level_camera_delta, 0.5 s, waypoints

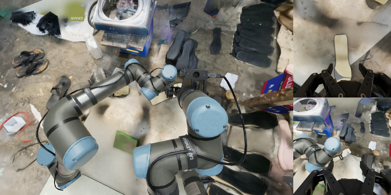R 123 560 170, 6 87 49, 99 0 -12, 88. L 75 901 257, -1 100 0, -37 0 93, 88. Camera 980, -5 97 23, 100 5 0

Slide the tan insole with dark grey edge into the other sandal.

L524538496500497500500
